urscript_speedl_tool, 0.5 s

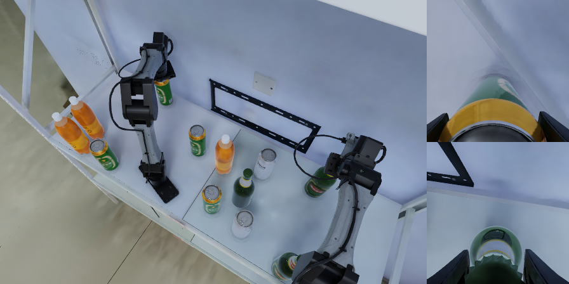R 403 796 369, 20 82 53, 94 0 -35, 43. L -228 886 820, -14 93 34, 92 0 39, 66. Camera 1029, 0 87 49, 100 0 0

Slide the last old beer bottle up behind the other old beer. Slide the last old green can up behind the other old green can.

speedl(in_tool([-0.022, -0.008, -0.052, 0.00, 0.05, -0.01]), a=5) # right
rq_move(255) # right
speedl(in_tool([-0.061, -0.100, -0.022, 0.23, -0.01, -0.44]), a=5) # left
rq_move(190) # left
